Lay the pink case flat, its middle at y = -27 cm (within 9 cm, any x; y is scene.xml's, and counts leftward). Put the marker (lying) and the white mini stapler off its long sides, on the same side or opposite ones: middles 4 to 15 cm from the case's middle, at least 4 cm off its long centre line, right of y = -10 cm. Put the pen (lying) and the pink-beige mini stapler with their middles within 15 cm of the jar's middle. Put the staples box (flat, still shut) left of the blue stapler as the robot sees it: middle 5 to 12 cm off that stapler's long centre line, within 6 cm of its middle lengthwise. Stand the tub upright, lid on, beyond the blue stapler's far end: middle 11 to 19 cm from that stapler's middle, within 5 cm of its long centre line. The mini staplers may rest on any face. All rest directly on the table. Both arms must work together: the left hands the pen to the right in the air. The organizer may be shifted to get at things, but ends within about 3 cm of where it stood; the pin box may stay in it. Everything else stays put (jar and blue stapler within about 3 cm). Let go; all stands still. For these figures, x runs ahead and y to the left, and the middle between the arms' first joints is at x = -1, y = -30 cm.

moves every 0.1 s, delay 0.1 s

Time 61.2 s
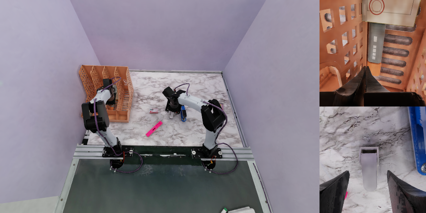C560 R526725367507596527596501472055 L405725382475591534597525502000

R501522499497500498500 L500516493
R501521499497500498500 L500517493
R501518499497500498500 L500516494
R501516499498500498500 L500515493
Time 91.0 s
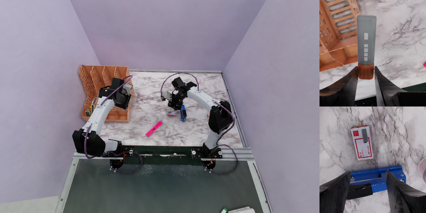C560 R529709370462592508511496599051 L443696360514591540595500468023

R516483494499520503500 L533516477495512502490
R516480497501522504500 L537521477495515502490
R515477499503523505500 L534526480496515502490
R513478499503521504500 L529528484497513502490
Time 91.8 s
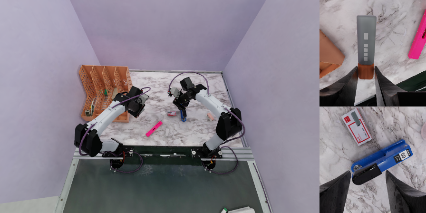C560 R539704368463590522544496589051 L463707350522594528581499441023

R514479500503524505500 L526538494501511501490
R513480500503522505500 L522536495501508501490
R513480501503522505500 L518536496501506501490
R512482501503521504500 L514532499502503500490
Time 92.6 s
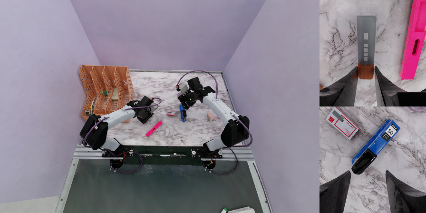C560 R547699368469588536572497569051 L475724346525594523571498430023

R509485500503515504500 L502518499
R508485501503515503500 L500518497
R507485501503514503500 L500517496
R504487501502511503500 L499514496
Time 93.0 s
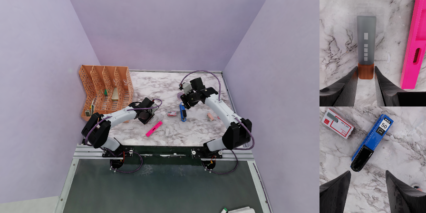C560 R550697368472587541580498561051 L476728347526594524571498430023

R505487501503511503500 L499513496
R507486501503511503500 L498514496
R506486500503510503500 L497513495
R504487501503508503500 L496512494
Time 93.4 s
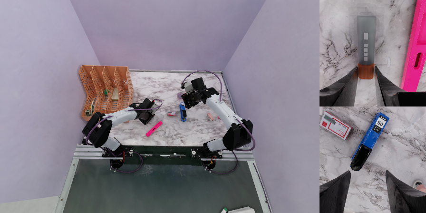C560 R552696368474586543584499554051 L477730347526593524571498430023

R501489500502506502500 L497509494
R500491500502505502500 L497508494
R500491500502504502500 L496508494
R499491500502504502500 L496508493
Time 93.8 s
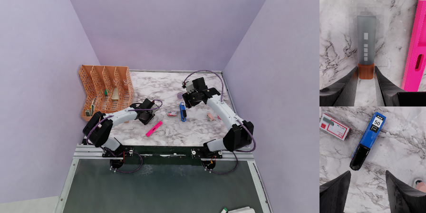C560 R552696368474586544585499552051 L477730348526593525571498430023

R499490500502504502500 L496508493
R499490500502504501500 L496508493
R499490500502503501500 L496508493
R499490500502503501500 L496508493
R499490500502503502500 L496507494
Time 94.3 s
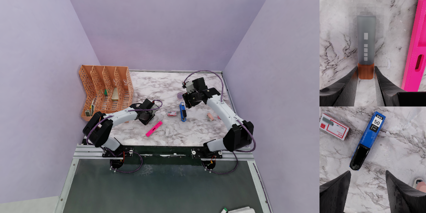C560 R552696368475586544586499551051 L476732347525594524571499430023

R499490500502503502500 L498503498
R499490500502503502500
R499490500502503501500
R499490500503503501500
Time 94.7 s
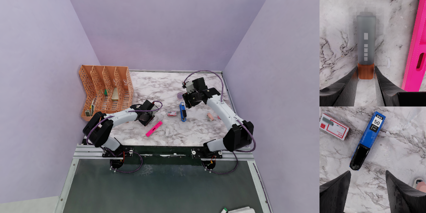C560 R552696368475586544586499551051 L476732346525594524572499430023

R499490500502503501500
R499490500502502501500
R498491500502502501500
R499491500
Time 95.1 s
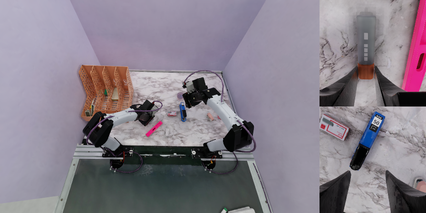C560 R552696368475586545586499550051 L476732346525594524572499430023

R498491500
R498491500
R498491500
R498491500
R498491500
R498492500
R499492501
R499494501
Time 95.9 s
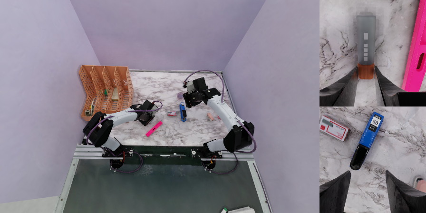C560 R553695368476585546587499549051 L476732346525594524572499430023

R499495501
R499495501
R499495501
R499495501
R499496501
R499496501
R499496501
R499496501
R499496501
R499497501
R499498500
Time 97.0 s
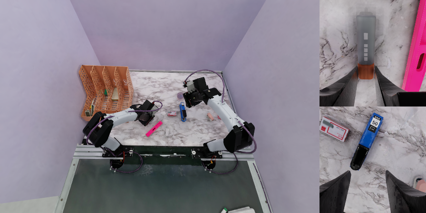C560 R553694368475585546588499548051 L476732346525594524572499430023

R499498500
R499498500
R499498500
R499498500 L499501499500501500517
R499498500 L499501499500501500517
R499498500 L499500499500501500514
L503496503
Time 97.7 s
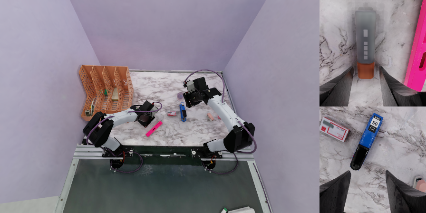C560 R553694368475585547588499548051 L475734345524594524572499430038

L504496503
L504495503
L504495503
L503486502
L503477502
L500458501501500499500
L499439502502499498500
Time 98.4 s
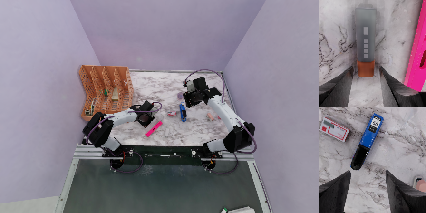C560 R552694368475585547588499548051 L474733344523595523572500430038

L493431506504492497494
L483435505504486496494
L470448501502480498489
L462455501501475499493
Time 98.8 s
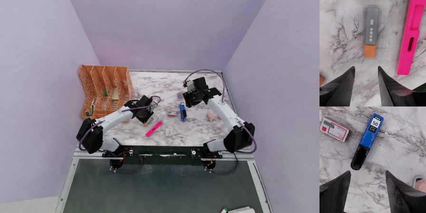C560 R552694368475585547588499548051 L473716346525593529576500435032

L462456502503473498488
L463454504504472497492
L463453505505472496488
L462453506506472496492
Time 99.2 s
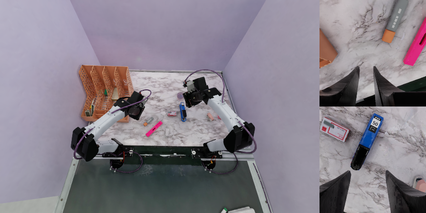C560 R552694368475585547588499548051 L462706347517592536590501457019

L460461507505477497492
L457468507504482498500
L461475506503488499500
L461480507502494499500
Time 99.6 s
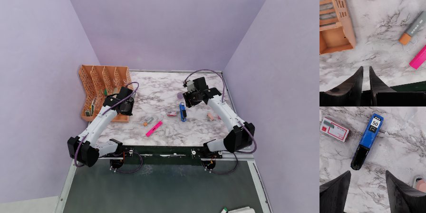C560 R552694368475585547588499548051 L449698350508590543598500482008

L463482509
L460482511503502499500
L472483510504504499500
L473484511504506499500
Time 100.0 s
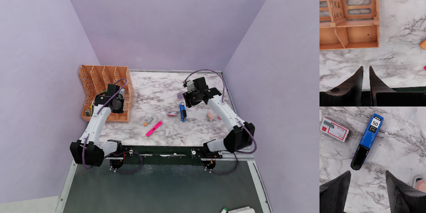C560 R552694368475585547588499548051 L435697352502590543600501493008

L471485513503506499500
L462484516503504499500
L471484514504505499500
L472484513504506499500
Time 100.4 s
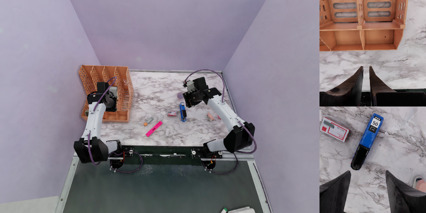C560 R552694368475585547588499548051 L422697355501591542600501496008

L470484514505507499500
L462483517505505499500
L470484515505505499500
L471484515505505500500
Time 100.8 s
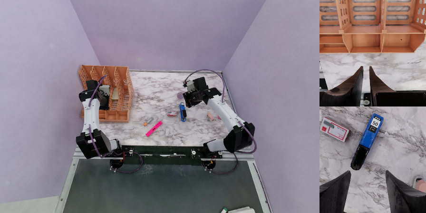C560 R552694368475585547588499548051 L410697358501591541600500498008

L470483516505505500500
L461483518505504500500
L469485515505504500500
L470486514505504500495
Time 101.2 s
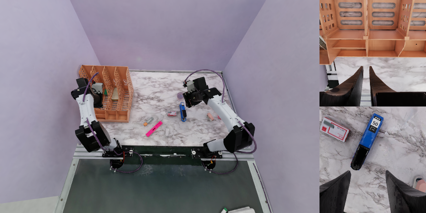C560 R552694368475585547588499548051 L401696361500591541600501499008

L469485515505504500495
L460483519506502501500
L469486515505502501500
L472490517504499503500
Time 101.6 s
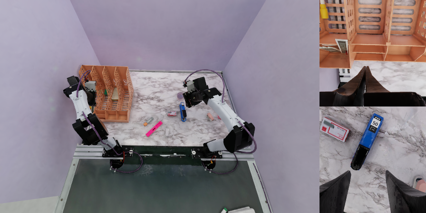C560 R552694368475585547588499548051 L388696364498591541600501501000

L472491520505497506500
L468490524505495508500
L465492524505492511500
L466491522505490511500
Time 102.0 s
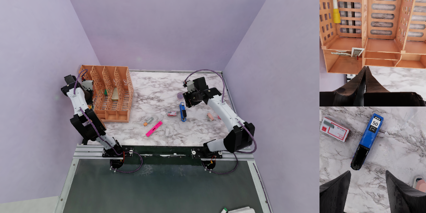C560 R552694368475585547588499548051 L383698368495592540600504503000

L469489521506490511500
L472488521506491511500
L476487520506492510500
L481485519506494508500
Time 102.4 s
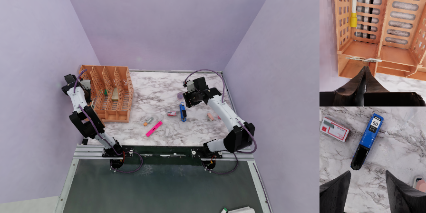C560 R552694368475585547588499548051 L376701371483591538598513513000

L483485517506495507500
L485485518506496506500
L486485518506497506500
L486485518506497506500
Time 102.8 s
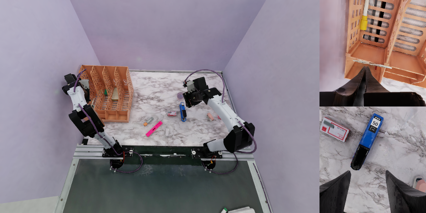C560 R552694368475585547588499548051 L373701372478590537597517518000

L487485518506497506500
L489484517506498505500
L491483516507499504500
L493483515507500504500
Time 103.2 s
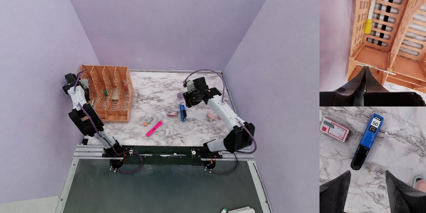C560 R552694368475585547588499548051 L371702373475590536596519520000

L494483514506501503500
L495483513506501503500
L495484512506501503500
L495484512506501503500
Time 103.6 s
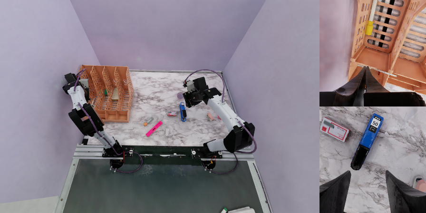C560 R552694368475585547588499548051 L371702374474589537596519521000

L496484512506501503500
L496484512505501503500
L496484511505501503500
L496484511505501503500
L496484512505501502500
L497484512505501502500
L497484512505501502500
L497485511505501502500
L497485512505501502500
L497485511505501502500
L497485511505501502500
L497493514503502501500
L498501517501504500500
L498513521498505499500
L497520524496507498500
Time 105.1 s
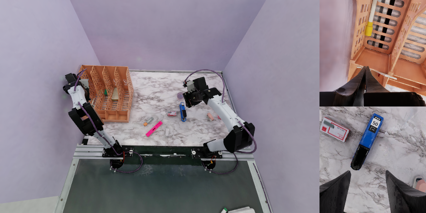C560 R552694368475585547588499548051 L371704374475590535596519520000

L494521523496506500500
L491520521497505503500
L488513517500506507500
L484509516502507509500
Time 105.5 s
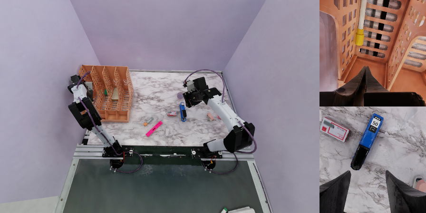C560 R552694368475585547588499548051 L371716377480594527597517515000

L482509513502509510500
L482511510501510509500
L482513510501509509500
L483512510501509508500
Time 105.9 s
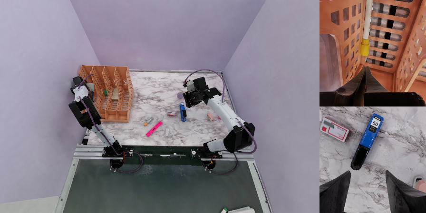C560 R552694368475585547588499548051 L367720379474593528597524510000

L488511510502508507500
L491512508501507505500
L495511507501506503500
L496510507501505502500
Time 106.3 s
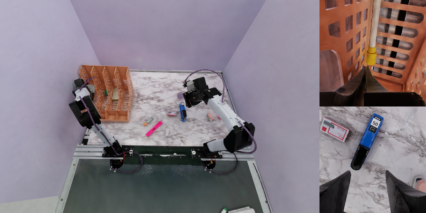C560 R552694368475585547588499548051 L364725380470591529595529507000

L497507507501504501500
L498505507501504501500
L498504507502504501500
L498503508502503501500
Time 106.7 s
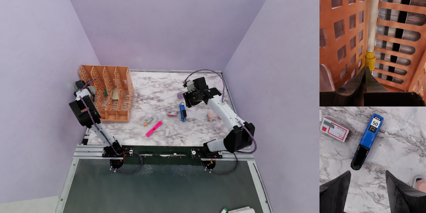C560 R552694368475585547588499548051 L364728379469591529595530505000

L498505507502503500500
L500507507502503500500
L500507506501503499500
L501506506501503499500
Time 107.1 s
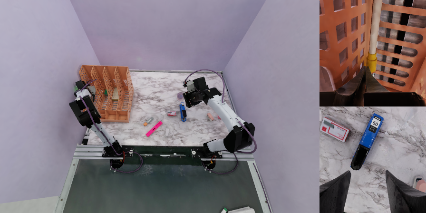C560 R552694368475585547588499548051 L363728380468590530595532505000

L501506506501503499500
L501506506501503499500
L501506506501503499500
L500506506501503499500
L500506506501503499500
L500506506501503499500
L501506506501503499500
L501506506501503499500
L501506506501503499500
L500506506501503499500
L500506506501503499500
L503506506501502498500
L506505506501500497500
L510503506501498495500
L512502505501496493500
L515499504501495491500
L518496504501495490500
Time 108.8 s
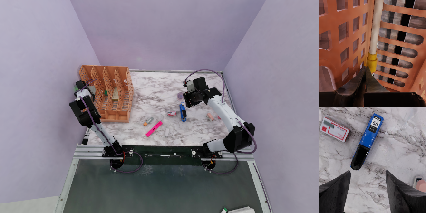C560 R552694368475585547588499548051 L364728380468590529595531508000

L520489505501495489500
L519482505501496489500
L517475506501497490500
L514469508503497491500
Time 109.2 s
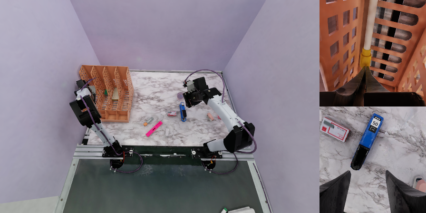C560 R552694368475585547588499548051 L368727379473592526596525513000

L516468509504496491500
L518467508504494491500
L519472507504492492500
L518477507504491494500
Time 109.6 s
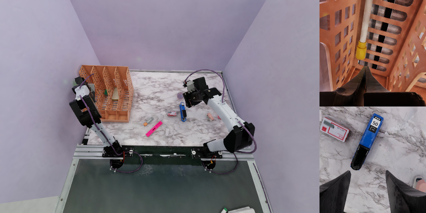C560 R552694368475585547588499548051 L371722379477594525597518518000

L516483506504490495500
L514485507504490497500
L512485507505493499500
L511484507504496500500
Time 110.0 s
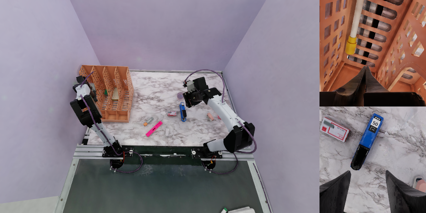C560 R552694368475585547588499548051 L375722379479595523595514528000

L511484507504498500500
L514485507505498499500
L516485507505499498500
L517485507505499498500
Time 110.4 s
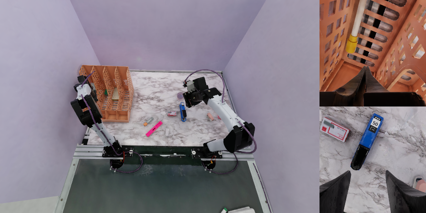C560 R552694368475585547588499548051 L375721379476595521594516531000

L517486508505500498500
L517487507504500498500
L515487507504501498500
L513488507504501497500
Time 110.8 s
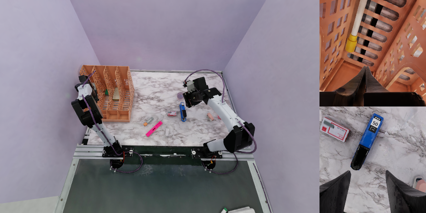C560 R552694368475585547588499548051 L377721379475595521593517533000

L512488506504502497500
L512488506504502497500
L512488506504502497500
L512488506504502497500
L512488506504502497500
L512488506504502497500
L511489506504502497500
L509490505503502498500
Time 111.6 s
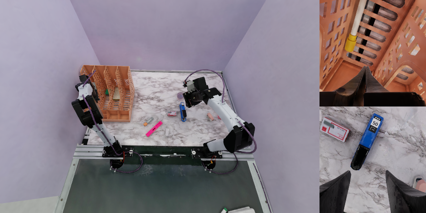C560 R552694368475585547588499548051 L378720380476594523593515534000

L505493503502502499500
L502496502
L501496502
L500497502
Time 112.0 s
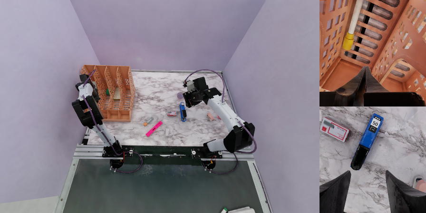C560 R552694368475585547588499548051 L380719381477594524593513534000

L500497502
L500497502
L500497502
L500497502
L500497502
L500497502
L500497501
L500497502
L500497501
L499498501
L499497501
L500498501
L501498501
L503498501
L504498501
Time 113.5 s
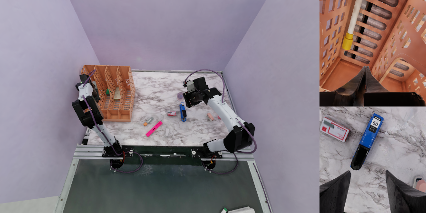C560 R552694368475585547588499548051 L380718381478594525593513534000

L504498501
L503499500
L498500499500503501500
L493501499499506502500
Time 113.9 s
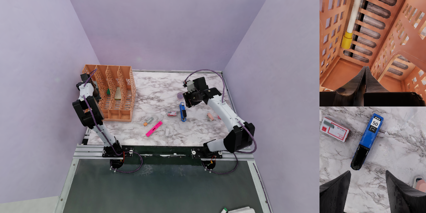C560 R552694368475585547588499548051 L382718381479594526594512533000

L487503499499511503500
L482504499499516505500
L477505499499517506500
L475507499499518507500
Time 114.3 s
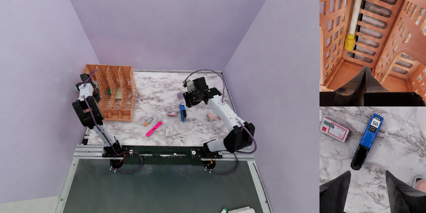C560 R552694368475585547588499548051 L381717382481594527596513524000

L475510499499515508500
L476512498498513508500
L481513497498509507500
L483513497498506507500
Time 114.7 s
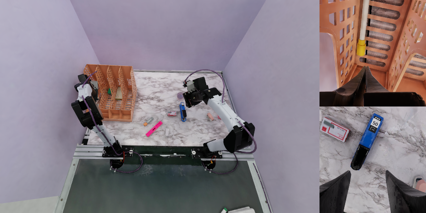C560 R552694368475585547588499548051 L377718383480593531598518511000

L483515496498505507500
L482515495498504507500
L483512495498502507500
L483511495498502507500
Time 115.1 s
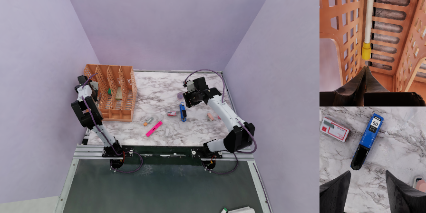C560 R552693368475585547588499548051 L375720383478592532598521506000

L482511495498502508500
L483510494497501507500
L485509494497501506500
L486507494497500505500
